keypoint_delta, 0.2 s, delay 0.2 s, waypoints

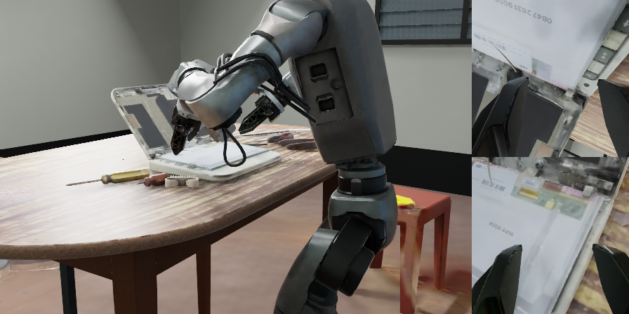R 18 190 1197, -75 64 -13, 8 28 96, 51. L -109 190 1018, -26 82 50, -42 37 -83, 50. Camera 253, 0 21 98, 100 0 0

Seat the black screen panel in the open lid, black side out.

R499502498502504502501502493 L498498502492498498497496505
